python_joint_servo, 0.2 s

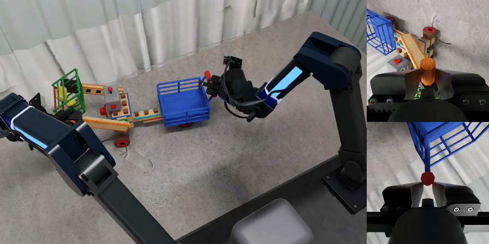R joints 25 118 49 43 26 45, 471 -121 172, 90 -6 -42, 29 82 50, 17. L joints 23 139 125 -72 43 26, 490 331 213, 26 -61 -75, 16 79 -59, 22. Camera -169 354 1037, 51 -29 -81, -51 -86 -1
right.servo_j([0.435, 2.054, 0.847, 0.742, 0.456, 0.793])
right.gripper.move(0.017)
left.servo_j([0.402, 2.430, 2.177, -1.254, 0.744, 0.451])
left.gripper.move(0.022)

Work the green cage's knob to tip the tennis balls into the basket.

right.servo_j([0.436, 2.053, 0.851, 0.735, 0.447, 0.803])
right.gripper.move(0.000)
left.servo_j([0.332, 2.297, 2.059, -1.201, 0.838, 0.406])
left.gripper.move(0.000)
